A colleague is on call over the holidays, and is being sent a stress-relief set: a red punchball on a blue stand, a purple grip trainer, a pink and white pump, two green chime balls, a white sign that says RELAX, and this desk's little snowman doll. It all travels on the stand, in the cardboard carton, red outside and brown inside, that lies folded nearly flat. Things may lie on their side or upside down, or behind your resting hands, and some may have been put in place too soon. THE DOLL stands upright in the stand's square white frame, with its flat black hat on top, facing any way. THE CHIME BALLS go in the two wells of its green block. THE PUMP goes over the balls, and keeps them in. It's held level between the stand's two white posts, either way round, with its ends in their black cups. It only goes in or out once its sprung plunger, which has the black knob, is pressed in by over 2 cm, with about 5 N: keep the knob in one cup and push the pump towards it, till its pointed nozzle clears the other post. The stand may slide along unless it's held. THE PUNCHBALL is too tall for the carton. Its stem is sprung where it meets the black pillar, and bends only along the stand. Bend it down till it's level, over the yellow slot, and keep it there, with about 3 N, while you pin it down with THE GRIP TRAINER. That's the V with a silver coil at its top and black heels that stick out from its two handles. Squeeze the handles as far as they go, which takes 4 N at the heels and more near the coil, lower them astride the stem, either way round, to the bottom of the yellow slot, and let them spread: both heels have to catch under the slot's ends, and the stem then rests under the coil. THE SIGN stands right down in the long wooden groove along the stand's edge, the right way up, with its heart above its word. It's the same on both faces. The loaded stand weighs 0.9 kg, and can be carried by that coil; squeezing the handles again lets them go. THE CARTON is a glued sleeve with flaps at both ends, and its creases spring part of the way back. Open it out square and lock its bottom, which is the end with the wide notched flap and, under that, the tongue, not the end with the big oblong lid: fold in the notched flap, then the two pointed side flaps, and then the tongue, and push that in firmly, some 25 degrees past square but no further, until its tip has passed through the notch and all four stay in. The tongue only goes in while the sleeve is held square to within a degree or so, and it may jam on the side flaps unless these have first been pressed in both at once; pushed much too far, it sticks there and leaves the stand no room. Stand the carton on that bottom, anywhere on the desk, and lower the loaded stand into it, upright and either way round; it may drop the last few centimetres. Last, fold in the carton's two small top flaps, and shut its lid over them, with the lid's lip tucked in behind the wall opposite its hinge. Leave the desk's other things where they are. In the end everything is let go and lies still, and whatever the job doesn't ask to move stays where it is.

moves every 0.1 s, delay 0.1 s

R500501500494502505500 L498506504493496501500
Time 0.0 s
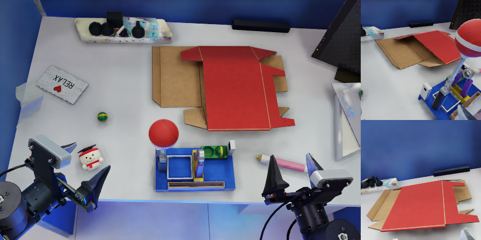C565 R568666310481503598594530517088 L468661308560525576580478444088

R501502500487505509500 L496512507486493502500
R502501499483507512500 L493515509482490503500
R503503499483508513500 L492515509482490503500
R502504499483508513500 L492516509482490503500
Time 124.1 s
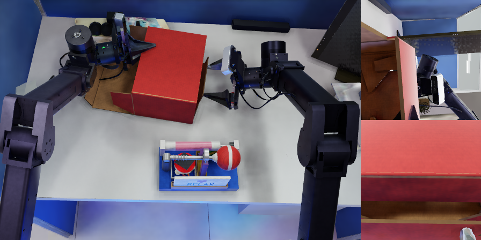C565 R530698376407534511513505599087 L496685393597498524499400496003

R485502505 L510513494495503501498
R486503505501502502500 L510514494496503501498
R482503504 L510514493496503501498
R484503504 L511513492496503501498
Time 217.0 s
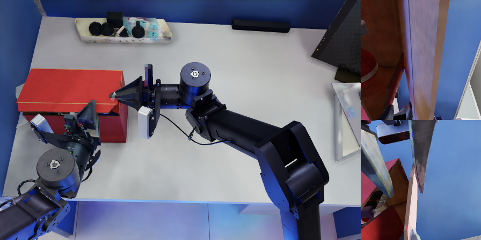C565 R473666345400501496498406534003 L466667339518511598498401512029

L501523496492501505500
L500519497494501504500
L499517497494501504500
L500514498495501504500
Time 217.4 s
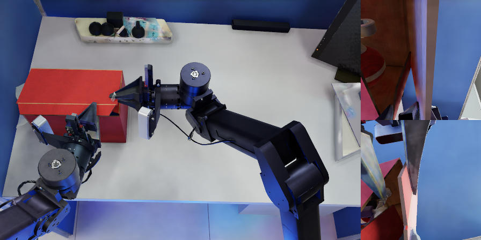C565 R473667345400501496498406533003 L466668338518513597499401514030

L500513498495501503500
L500513498496500503500
L500513498496500503500
L499512498496500503500
L500511498496501503500
L500512498496500503500
L499513498496500503500
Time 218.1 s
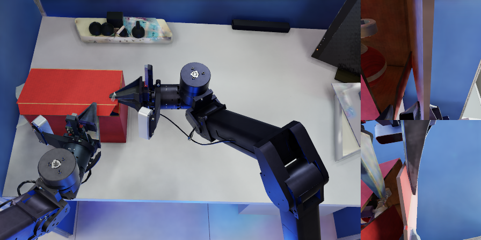C565 R473667345400501496498406533003 L466668338518514597499401514030

L499512498496500503500
L500512498496501503500
L499512498496500503500
L499509495496500503500
L499506493496500503500
L500504491496500503500
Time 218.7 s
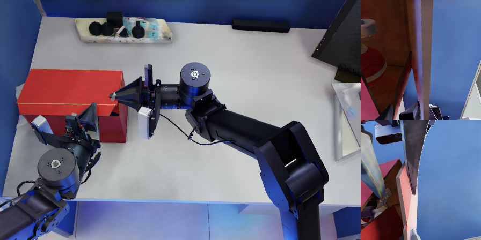C565 R472666344400501496498406534003 L465668338518515597500401515030

L501502491496501502500
R501500503 L501502489497501501500
R501500503 L501502488
R501501503 L502502489
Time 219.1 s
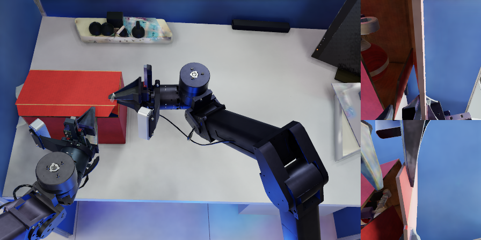C565 R472666344400501495498406535003 L465668335518517597502401517030

R501501503 L501505494
R501500503 L501507497
R501500503 L501509499
R501500502 L501511499
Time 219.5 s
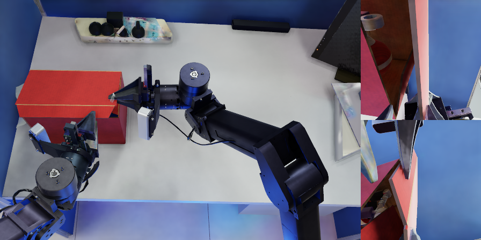C565 R472666344400501495498406534003 L466668333518517597501401517030

R500500502 L500510498
L500508498
L500507499
L500506499
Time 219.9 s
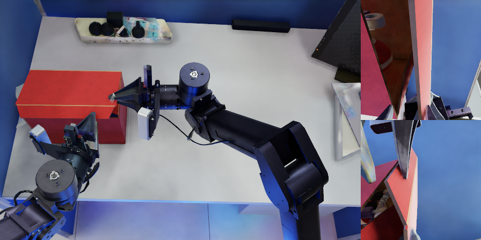C565 R472666344400501495497406534003 L466669333519515597500401515030

L500506499
L500506499
L500506499
L500506499
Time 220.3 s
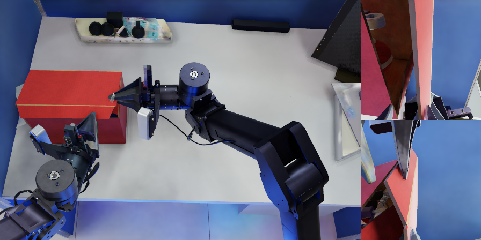C565 R472666344400501495497406534003 L466669333519515597500401516030

L500505499
L500503499
hold
hold
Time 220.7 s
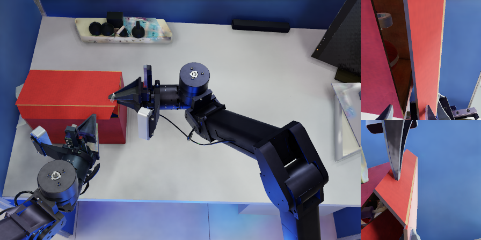C565 R472666344400501495497406534003 L466671332519518597502402518030

L500497501
L500496501
L500496501
L500496501
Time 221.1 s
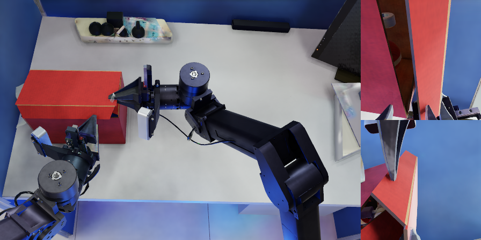C565 R472666344400501495497406534003 L466672332519518596502402518030

L500497501
L500498501
L500498501
L500498502
L500500504
L501501504
L500501504
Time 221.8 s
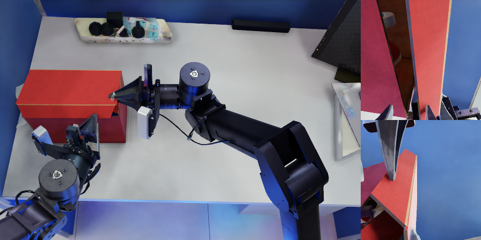C565 R472666345400501496498406534003 L466672333519518597502402518030

L500501505
L500502505
L500500504
L500498502
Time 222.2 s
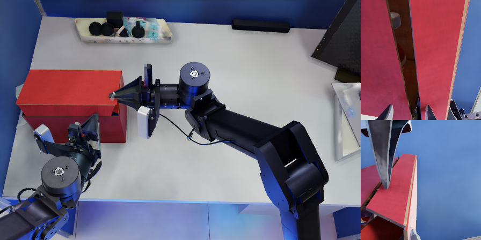C565 R472666345400501496498406535003 L466674334519520596503402520030

L499495502
L499493502
L499492502503499499500
L499492502503499499500
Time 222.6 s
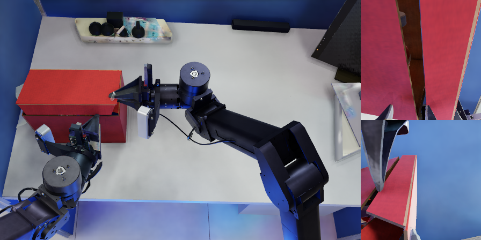C565 R472666345400501496498406535003 L466675334519521596503402521030

L499492502503499499500
L499492502
L499493502
L499493502
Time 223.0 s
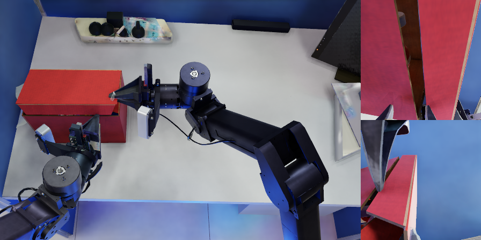C565 R472666345400501497498406535003 L466675334519521596504402521029

R500500498 L499494501
L499496501
L499497501
L499498500
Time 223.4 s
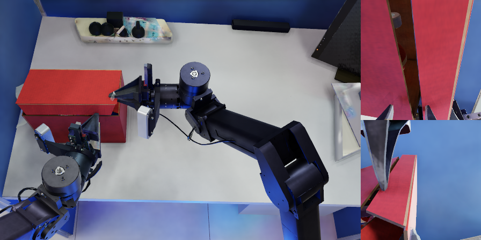C565 R472666345400501497498406535003 L466674335519519596503402519029

hold
hold
hold
hold
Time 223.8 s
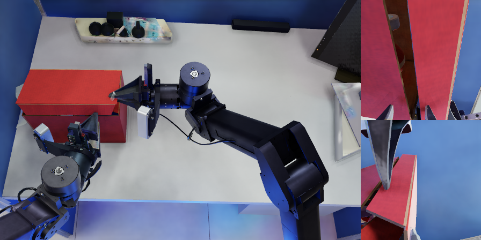C565 R472666345400501497498406535003 L466674335518519596502402519029

L501500503
L501501505
L501501507
R500500497 L500501508
R500500496 L500501505
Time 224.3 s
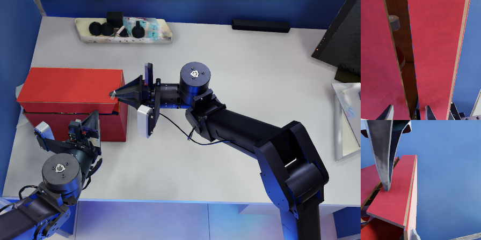C565 R473666346400501498499406535003 L466674337518519596503402519029

R499500496 L500500503
R499500496
R500500496
R500500496
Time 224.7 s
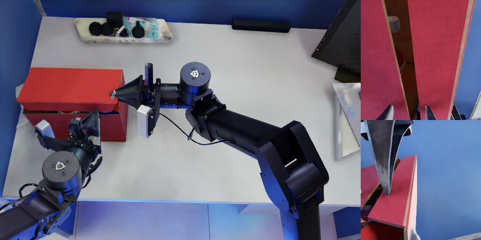C565 R473666346400501498499406535003 L466674337519519596503402519029

R499500497
R500500497
R500500497
R500500497
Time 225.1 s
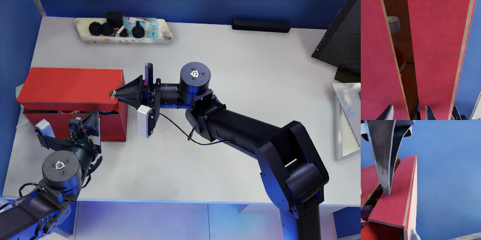C565 R473666346400501498499406535003 L466674337519519596503402519029

R500500497
R500500497
R500500497
R499500497
R500502497502498500498 L500501500
R500503497503499500498 L500503500
R500504497504499500498 L500505501
R499504497505499500498 L500506500
R498505497505499500498 L499506500
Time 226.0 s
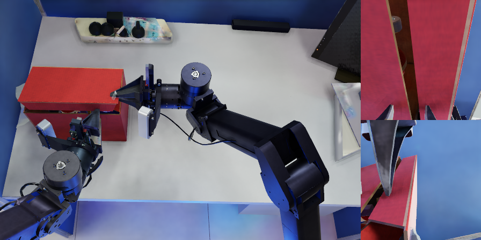C565 R473667346400501499498405532003 L466675338519519596502402518029

R498505497506499500498 L498507500
R498505497506499500498 L498508500
R498505497506500500498 L498508500
R498504497504499500498 L498507499
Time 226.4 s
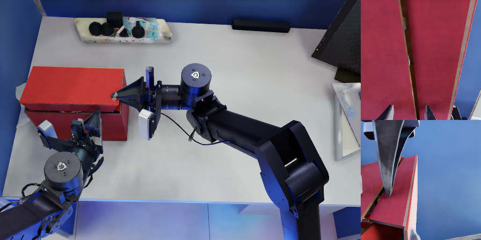C565 R473668346400502499498404527003 L467676338520518596502402518029

R497503497 L497505499
R497502497 L497504499
R497502497 L497505499
R497502497 L497505499
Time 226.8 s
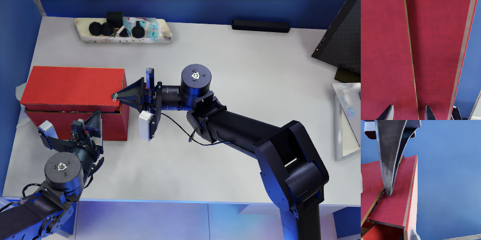C565 R473668346400502499498403525003 L467677338520518596502402518029

R497502498 L497504499
R498501498 L498503499
R498501498 L498502499
R498501498 L499502500
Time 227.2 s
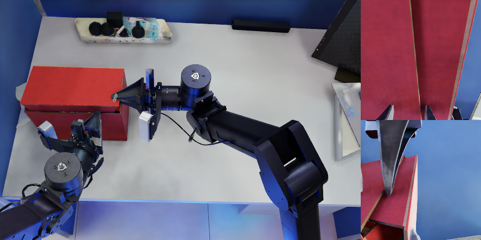C565 R473669346400502499498403524003 L466677338519518596502402518029

R498500498 L499502500
R499500498
R499500498
R499500498
R499500498
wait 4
R499502499501500500498 L500501500497500501500
R499503499503500500498 L500501500495500501500
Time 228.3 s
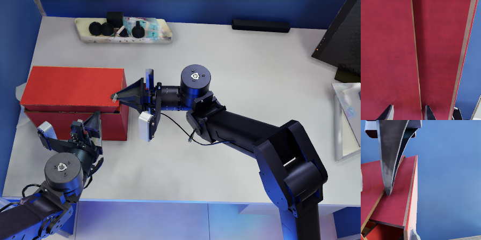C565 R473669346400502498498403524003 L466677338519519596502402519029

R499504500504500500498 L500501500494500501500
R499504500505500500498 L500500501494500501500
R500503500503500500498 L500499501496501501500
R500502500 L501498501
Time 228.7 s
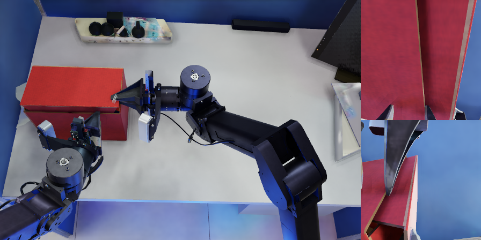C565 R473669346400502498498402521003 L466678337518526595504403526029

R500503501503500500498 L501497494
R500503502504500500498 L501495488
R501504503503501500498 L502489486498501500500
R503504507 L504485487497502499500
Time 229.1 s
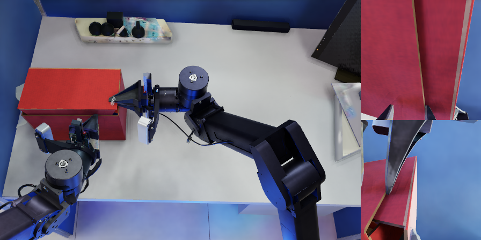C565 R472669343400501494498401516003 L464678334516529594505404529029

R504504511499504500498 L506486491497502499500
R504505512499505500498 L507489494497503499500
R504505512499505499498 L506488496497503499500
R504504512498506499498 L507487496498504499500
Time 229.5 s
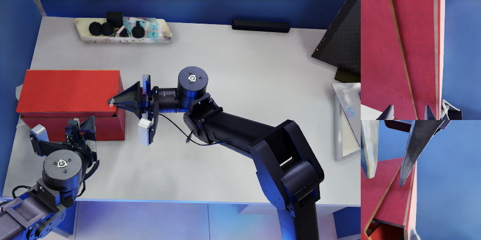C565 R472669343400500493499401515003 L464674332514533593505406533029

R504504512498506499498 L507488496498504499500
R504504511498505499498 L507489496498504499500
R504504511499505499498 L508488497498504498500
R503503509499505499498 L508489497498504498500
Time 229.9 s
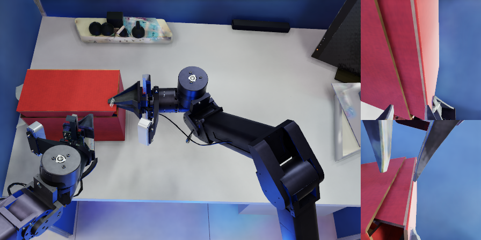C565 R472669344400501495498401516003 L463671332514536592506407536029

R502500505 L508492497499504498500
R502499504 L508494497500504498500
R501499504 L509494498501504498500
R501499503 L509493499501504497500
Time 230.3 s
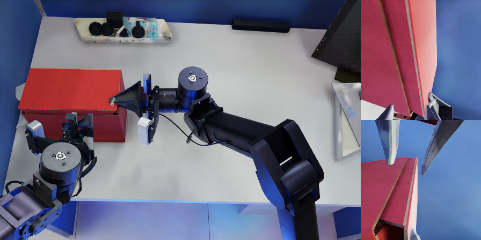C565 R472670344400501496498402517003 L464670331514538591507408538029

R500499502 L508493499501504497500
R500500502 L507494499501504498500
R500500502 L506496499501503498500
R500499502 L504497499
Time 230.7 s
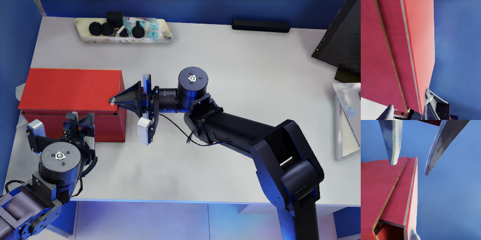C565 R472670344400501496498401517003 L465669331516538591506407537029

R500499502 L503497499
L502498500
R500500502
hold
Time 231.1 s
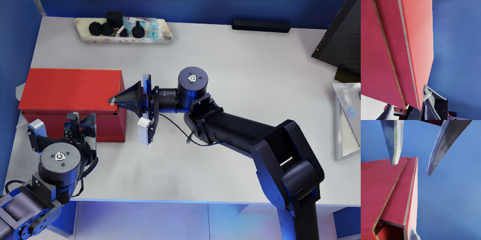C565 R472670344400502496498401517003 L466669331517537591505407537029

hold
hold
R500499502500501500514 L497497504495501501487
R500499502500500500508 L494493509489502502487
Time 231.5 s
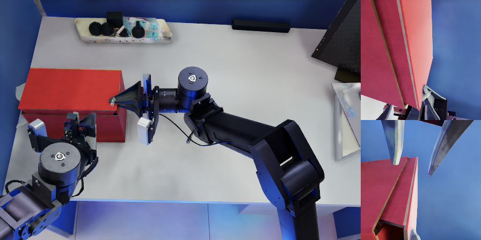C565 R472670345400502497498401517004 L466668331518537591505407537026

R511499498 L492494510486502504484
R522500494499496501500 L492499508484503505489
R530499496500497501500 L495505509488502504489
R530496496501497501500 L497508512492502503500
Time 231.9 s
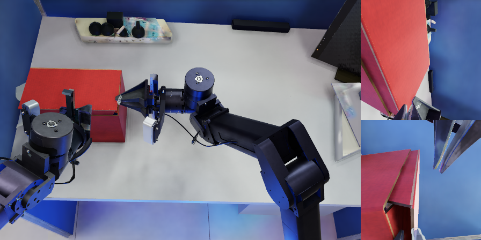C565 R479671346400502500498401517010 L463664337518552584509414551000

R517495494501496501500 L498512510495501502500
R505496493501496501500 L499512508
R508495494500496500509 L500516504
R515493493500496500509 L499522501
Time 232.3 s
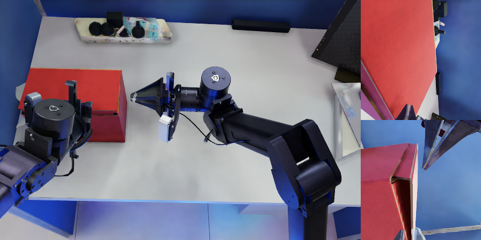C565 R484670347400502501498401517012 L463668340518555581510417554000

R519492493500496501516 L499521500
R521493496500496500512 L499517500
R519492495500496500516 L499520497
R519492494500496500511 L498522496497500502500
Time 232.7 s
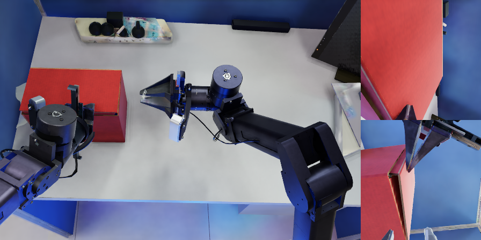C565 R491667347400502500498401516034 L463673341519553583509415552000

R512496493499496500506 L498517496497500502500
R505499494499496500500 L498512497497500502500
R501500494499496500500 L498512496496500502500
R500499494499496500500 L497512496496500502500
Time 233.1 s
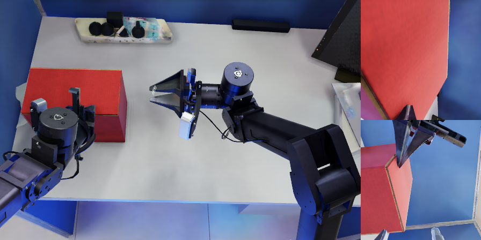C565 R495666347400502501498401516039 L463674341519552583508415551000

R500500494499496500500 L497512496496500502500
R500499494500496501500 L498512495496501502500
R500499496 L498500493496501502500
R500499498 L497487491496500502500
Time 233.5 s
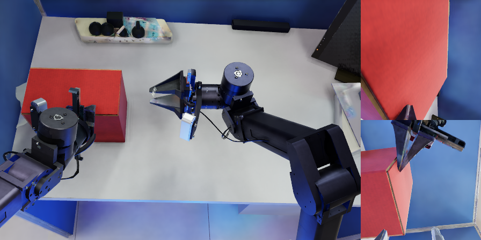C565 R495666346400501498499401515039 L463674341519553583509415552000

L498476484497500502514
L499467483500500500511
L499468488503499499507
L498476488503498499529
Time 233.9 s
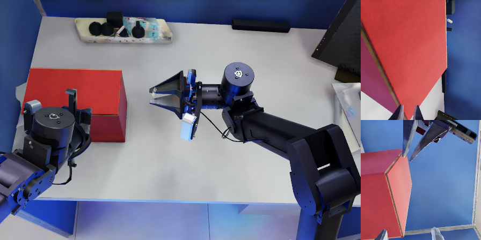C565 R495666346400501497499401516039 L463667334519558579512418556011

L498481487503498499529
L499480488503498498516
L499481491503498498500
L499483493503498498500
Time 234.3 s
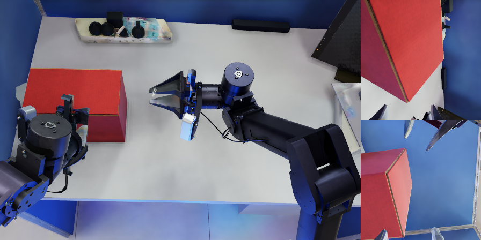C565 R495666346400501497499401516039 L463664329518558579513419557039

L499484495504498498500
L499485496504498498500
L499485497504498498500
L499485497503499498500
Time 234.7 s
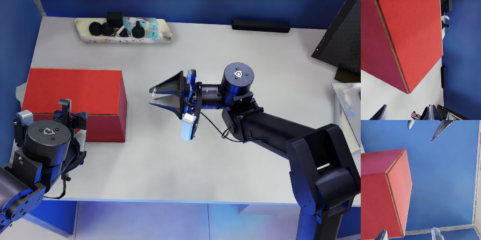C565 R495666346400501497499401516039 L462662326518558579513419557039

L499484497504499498500
L500486499504499498500
L500488502504498498500
L499489503503498498500
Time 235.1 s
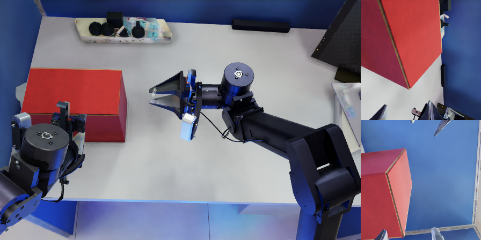C565 R495666346400501497499401516039 L462661324518558579513419557039

L499489503503498498500
L500489503504498498500
L500489503504499498500
L500491503503499498500
